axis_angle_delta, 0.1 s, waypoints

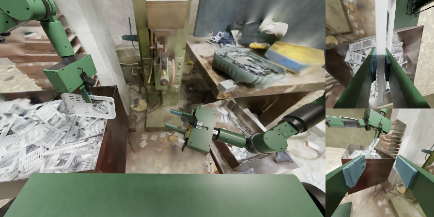R 379 -30 907, 36 93 0, 92 -36 17, 57. L 458 304 938, -14 4 -99, -98 10 15, 11. Base. Head 0 50. Camera 138 0 1259, 64 1 -77, 1 -100 0

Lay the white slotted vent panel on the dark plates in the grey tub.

right position: 0.2 0.5 0.0; rotation: -0.19 -0.43 -0.88 0.5; gripper: 5.6
left position: -0.3 -9.7 -0.4; rotation: -0.22 -0.69 -0.69 17.9; gripper: 0.0
base: 0.0 0.0 -0.1
head: 0.0 -0.1
